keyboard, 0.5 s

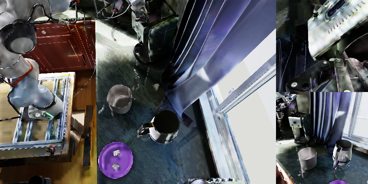R 55 687 764, 45 89 -3, 35 -14 93, 6. Camera 1023, 0 89 45, 100 0 0

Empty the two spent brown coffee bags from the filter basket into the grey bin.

> a18 r92 s16 i2 e4 j3 x6
